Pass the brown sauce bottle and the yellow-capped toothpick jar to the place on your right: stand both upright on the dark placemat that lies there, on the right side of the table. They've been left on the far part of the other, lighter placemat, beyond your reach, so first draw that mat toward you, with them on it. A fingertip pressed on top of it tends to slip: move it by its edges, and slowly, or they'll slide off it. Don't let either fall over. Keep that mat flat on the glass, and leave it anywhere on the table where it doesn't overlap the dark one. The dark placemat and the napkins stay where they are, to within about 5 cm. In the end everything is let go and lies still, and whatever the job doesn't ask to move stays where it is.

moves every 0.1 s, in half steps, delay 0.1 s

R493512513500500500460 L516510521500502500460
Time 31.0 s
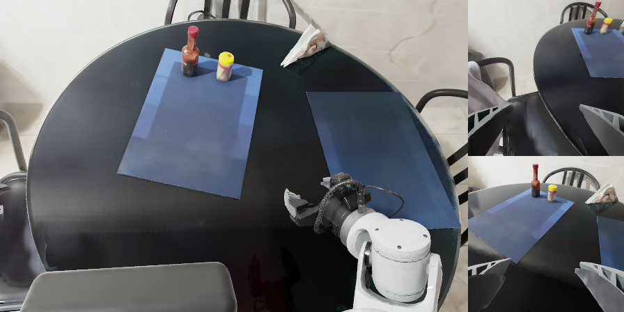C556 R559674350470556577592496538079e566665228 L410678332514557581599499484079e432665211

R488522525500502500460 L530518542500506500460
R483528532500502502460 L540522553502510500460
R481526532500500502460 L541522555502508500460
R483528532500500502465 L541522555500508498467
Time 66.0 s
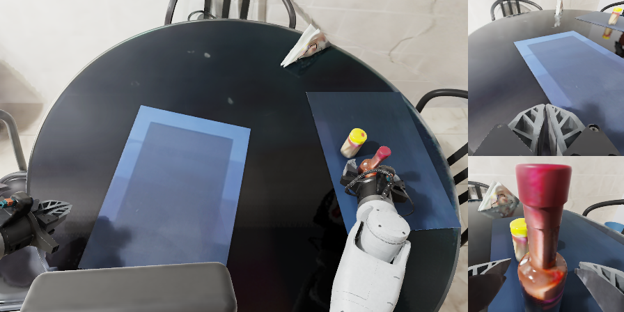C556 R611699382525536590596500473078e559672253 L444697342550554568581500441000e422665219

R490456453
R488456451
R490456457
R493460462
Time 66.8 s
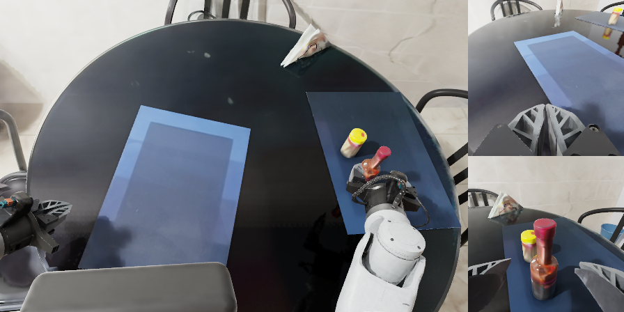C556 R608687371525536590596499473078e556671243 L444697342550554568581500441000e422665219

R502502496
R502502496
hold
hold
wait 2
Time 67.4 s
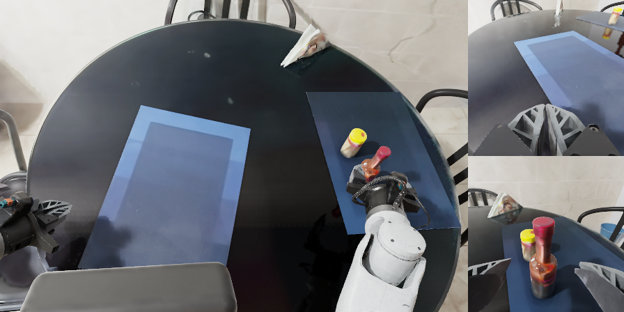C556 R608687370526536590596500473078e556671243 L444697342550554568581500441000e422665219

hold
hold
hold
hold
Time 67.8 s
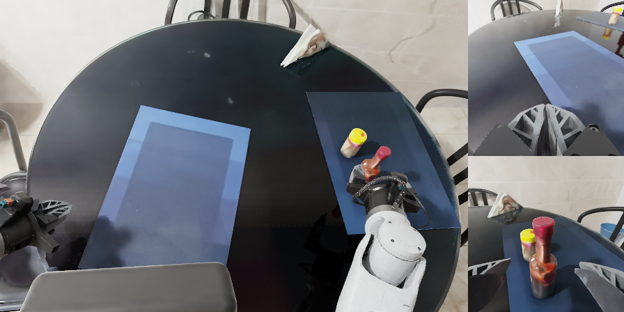C556 R608687370526536590596500473078e555671243 L444697342550554568581500441000e422665219

hold
hold
hold
hold
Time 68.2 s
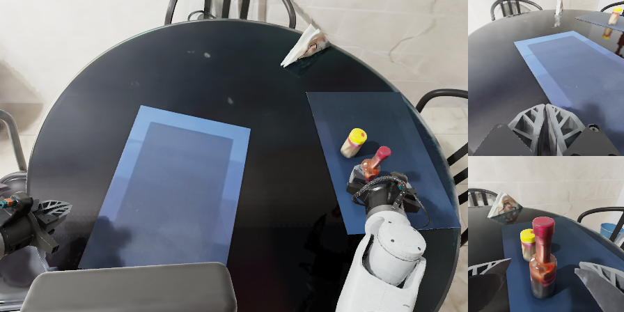C556 R608687370526536590596500473078e555671243 L444697342550554568581500441000e422665219

done
